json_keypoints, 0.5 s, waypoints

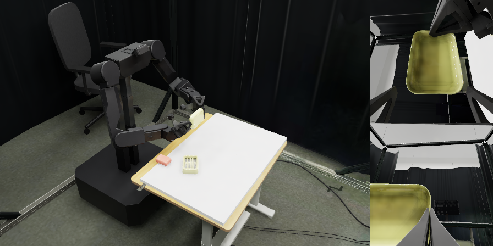R 459 -64 219, 70 3 71, 3 -100 2, 1. L 450 59 222, 64 -76 9, 10 -3 -99, 99. Camera 1246 -1299 1225, -46 69 -56, 83 55 0
{"right": {"points": [374.7, -67.7, 134.4, 458.9, -53.0, 219.3, 459.5, -74.2, 219.7]}, "left": {"points": [373.0, 150.1, 211.6, 455.9, 56.8, 162.8, 444.0, 60.5, 281.5]}}

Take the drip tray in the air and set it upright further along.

{"right": {"points": [374.7, -67.7, 134.4, 458.9, -53.6, 219.2, 459.5, -73.6, 219.6]}, "left": {"points": [387.1, 125.9, 212.6, 470.9, 33.7, 163.1, 458.8, 36.3, 281.9]}}
